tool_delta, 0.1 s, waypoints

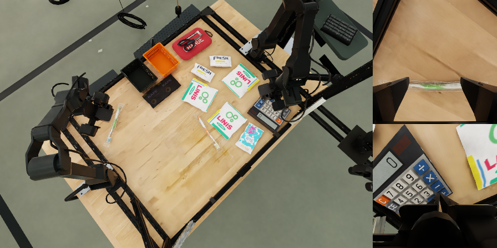R 392 850 355, 0 100 2, -21 -2 98, 0. L -382 831 237, 0 100 -1, 25 1 97, 77. Camera 888, 0 97 25, 100 0 0

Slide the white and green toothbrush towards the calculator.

R502468499500499500500 L497500524500500499501
